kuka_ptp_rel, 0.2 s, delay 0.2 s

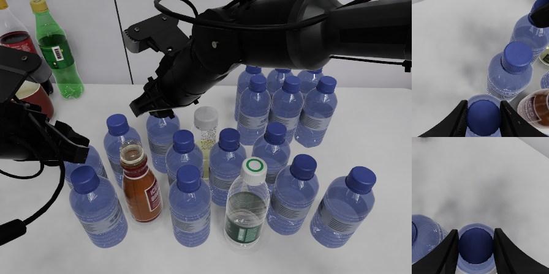R joints 44 118 -91 0 27 -3, 406 62 158, 48 47 -74, 69 -72 0, 29. L joints -23 76 -39 2 15 -1, 320 182 151, 62 -25 -75, -38 -93 0, 29. Camera 34 -16 440, 72 0 -70, 1 -100 1

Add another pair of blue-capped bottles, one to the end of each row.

R: PTP_REL {A1 -0.14, A2 -0.30, A3 -2.91, A4 -0.42, A5 2.57, A6 0.66}
R: GRIP(10.5)
L: PTP_REL {A1 1.62, A2 -1.64, A3 -4.65, A4 0.31, A5 6.46, A6 -0.22}
L: GRIP(10.4)
